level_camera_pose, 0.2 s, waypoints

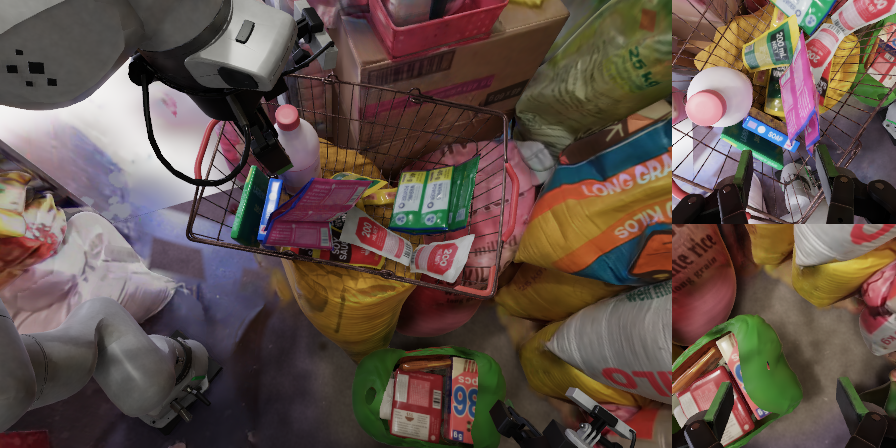R 331 716 -38, 29 88 37, 79 0 -61, 90. L -82 406 300, 21 97 10, 44 -1 -90, 59. Camera 1122, 0 91 42, 100 0 0
R583679240529588537579500439090 L480602325521597510544499410059

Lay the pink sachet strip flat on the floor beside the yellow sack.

L489601323518598510544501410058
